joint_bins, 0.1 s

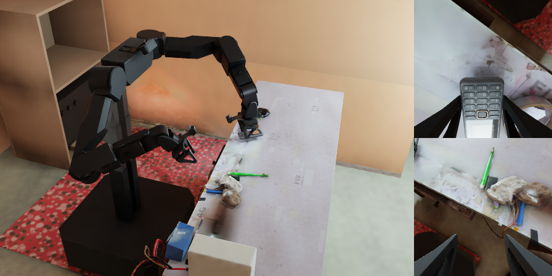R joints -8 48 17 -125 -49 -8 63, 379 -231 119, 62 35 -70, 49 -87 -1, 59. L joints 87 -18 -112 67 -9 -67 19, 505 126 34, -7 -4 -100, -58 81 0, 50. Camera 900 -1533 1167, -28 78 -56, 94 33 0

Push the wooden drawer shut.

128 128 128 128 128 128 128 153 128 129 127 127 127 129 130 19
